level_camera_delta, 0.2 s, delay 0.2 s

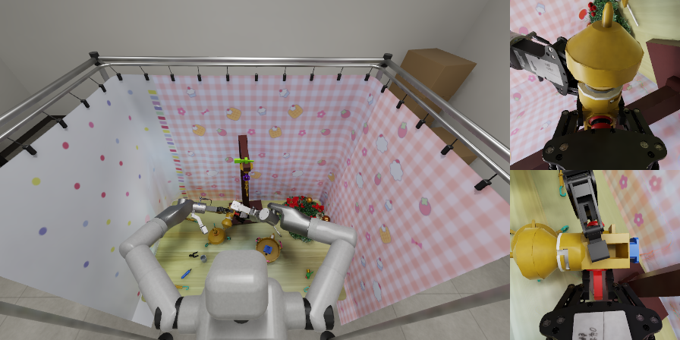R -91 984 597, -66 61 44, 32 -30 90, 19. L -130 975 606, 97 24 2, -23 90 37, 36. Camera 1173, 1 72 69, 100 -1 0

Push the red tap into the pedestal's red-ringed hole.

R521477484500500501502 L501500499500500500488
